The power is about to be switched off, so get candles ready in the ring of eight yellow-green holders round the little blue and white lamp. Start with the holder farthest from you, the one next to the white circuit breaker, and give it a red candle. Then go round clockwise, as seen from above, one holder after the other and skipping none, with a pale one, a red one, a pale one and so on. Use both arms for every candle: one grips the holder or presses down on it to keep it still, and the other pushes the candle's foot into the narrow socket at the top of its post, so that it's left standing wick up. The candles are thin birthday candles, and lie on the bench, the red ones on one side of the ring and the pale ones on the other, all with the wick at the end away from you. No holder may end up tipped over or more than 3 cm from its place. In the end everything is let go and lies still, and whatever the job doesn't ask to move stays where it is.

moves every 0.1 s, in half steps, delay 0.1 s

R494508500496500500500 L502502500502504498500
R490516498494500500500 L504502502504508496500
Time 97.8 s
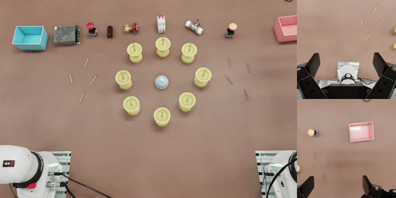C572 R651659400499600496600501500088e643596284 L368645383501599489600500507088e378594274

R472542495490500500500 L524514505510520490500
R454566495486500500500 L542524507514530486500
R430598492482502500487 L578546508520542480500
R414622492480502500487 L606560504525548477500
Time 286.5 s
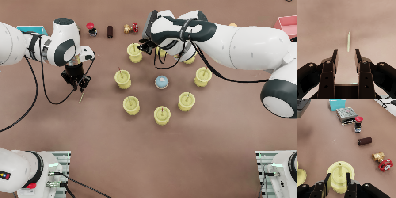C572 R485735395433571520527499596031e590631306 L412754346489591461596501473031e394603297

R504496496
R504496496
R504496496
R504496496 L500496498
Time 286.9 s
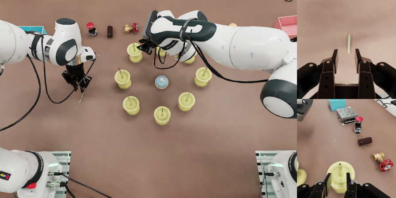C572 R485735395433571520527499596031e590631306 L412756346488591459596501472031e395605299

R504496496 L500496498
R504496496 L500496498
R504496496 L500496498
R506496496 L500496498
R504498496 L500496498
R504500496 L500496498
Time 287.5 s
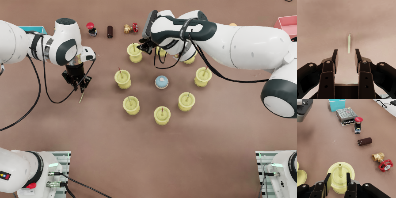C572 R485735395432571520528500596031e590631306 L412756346488591459596501472031e395605299

R502500496 L500496498
L500496498
L500496498
L500496496
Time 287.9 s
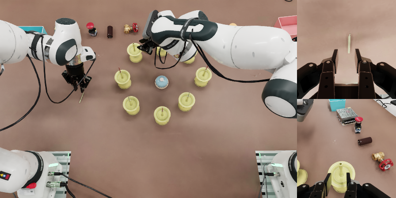C572 R486735394433571520528500596031e591630306 L412755347488591460596501472031e394605299

L500498496
L500498496
L500500494
L500500494
L500500496
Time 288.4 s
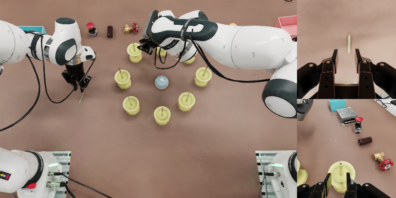C572 R486735394433571520528500596031e591630306 L412755347488591460596501472031e394604298

hold
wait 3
R496508502 L500506496
R492514502 L498512492
R480530506 L496524486
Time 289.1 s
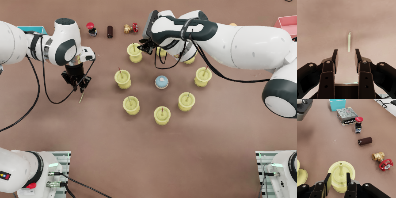C572 R486735394433571520528500596031e591630306 L412755346488591460596501472031e394604298

R472542509 L496534482
R468548513 L496536486502502498500
R464548519 L498538490
R461544521 L502538494
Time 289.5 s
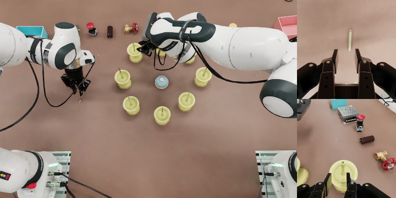C572 R485737393433571519527500596031e590631306 L411757343487590459596501472031e394604298

R461540521 L504538498
R464534519 L504538500
R466530519 L504538504
R468528519 L504538506
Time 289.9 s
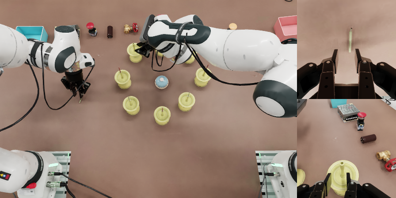C572 R482742394432571518527501596031e588636308 L410760341487591459596500471031e394604298

R472522517 L506534508
R476520515 L506530508
R480516514 L506526508
R482514514 L506524508
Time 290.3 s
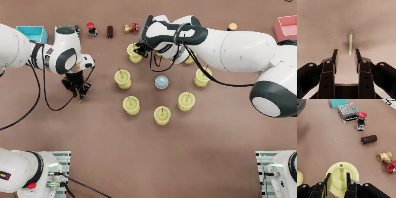C572 R480743395432571518526500596031e587638308 L410761340487590459596500471031e395605300

R484514512 L506524510
R484516512 L506522508
R486516512 L506518506
R492514510 L506510506
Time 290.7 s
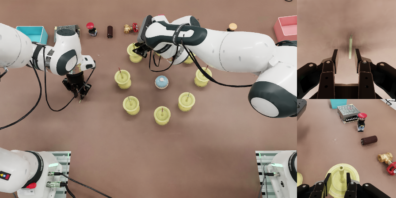C572 R479743395432571518527500596031e586639308 L410763341488591460596500471031e395606301

R496508508 L504506508
R500500506 L504502506
R504496504 L502502506
R504494502 L502504504
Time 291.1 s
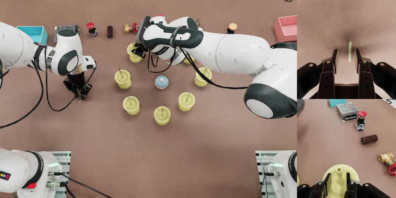C572 R477745396432571519527500596031e585642309 L410765341488591460596500471031e396607302

R504496500 L502504504
R504498496 L502504504
R504498496 L502504504
R504498496 L502504504
R504498496 L502504504
R504498496 L502504504
R504498496 L502504504
R504498496 L502504504
R504498496 L502504502
R504498496 L502504502
R504498496 L500504502
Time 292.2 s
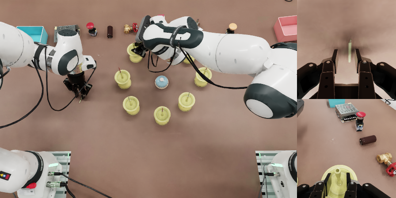C572 R478745397432571520528499596031e585642309 L411765341488591460596500471031e396607302

R504498496 L500504502
R504498496 L500504502
R502496498 L500504500
L500504500
hold
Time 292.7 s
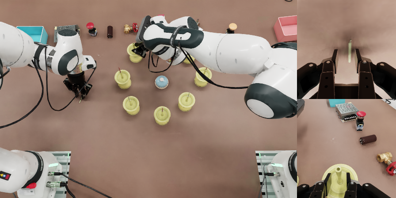C572 R478745397433571520528500596031e585642308 L411765342488591460596500471031e396607302

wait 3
L500502500
L500502500
R498502500500498502468 L500502500498500500468
R498502500500498502468 L500502500498500500468
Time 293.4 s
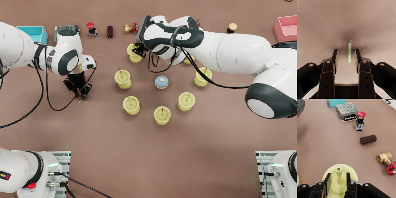C572 R478745396433571520528500596031e585641308 L411765342488591460596500471031e396607302

R498502500500498502469 L500502500498500500469
R498502500500498502483 L500502496498500500486
R498500500500498502492 L500496492
R498500500500498500492 L498496492
